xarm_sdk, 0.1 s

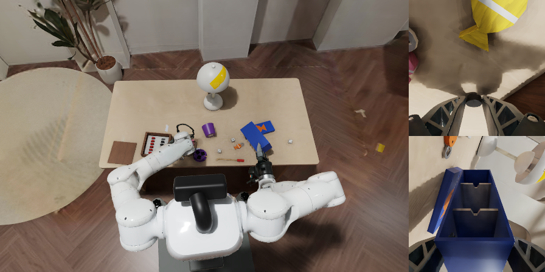R 401 -323 91, 100 -2 -2, 3 45 90, 60. L 523 106 15, 55 18 -82, -33 94 -1, 18. Camera -133 0 1251, 47 -3 -88, -6 -100 0
right.set_servo_cartesian([401.0, -323.3, 91.2, 91.1, 26.5, 89.1])
right.set_gripper_position(602)
left.set_servo_cartesian([523.1, 106.2, 14.7, -179.2, 35.0, -160.4])
left.set_gripper_position(178)

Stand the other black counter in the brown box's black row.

right.set_servo_cartesian([401.3, -325.3, 109.5, 95.3, 20.5, 91.8])
right.set_gripper_position(482)
left.set_servo_cartesian([525.8, 106.5, 38.0, -174.5, 34.0, -153.3])
left.set_gripper_position(39)
